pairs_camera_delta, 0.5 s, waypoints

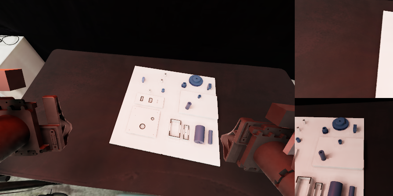R 216 107 354, 4 -37 93, 99 12 0, 55. L -216 70 325, -2 -28 96, 100 -1 2, 73. Camera 528, 1 -53 -85

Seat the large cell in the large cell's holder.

R: position x=-28 y=+45 z=+54 rotation rx=-3.2 ry=+4.6 rz=+5.0 grip=-1
